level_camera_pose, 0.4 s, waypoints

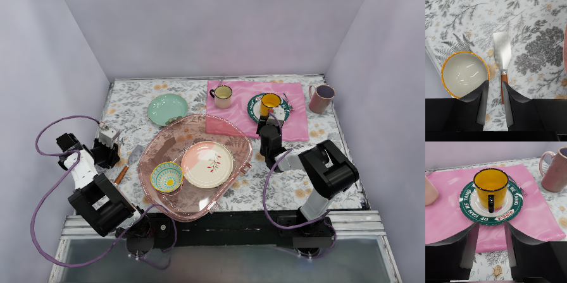R 220 849 594, 21 15 97, 98 -1 -21, 42. L -410 850 437, 28 71 65, 89 7 -46, 24. Camera 952, -2 86 51, 100 3 0
R555712398521515597598499479042 L397713359528571565589507454024

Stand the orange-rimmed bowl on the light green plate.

R555712398520515597598499480042 L395714363531565570586512451024
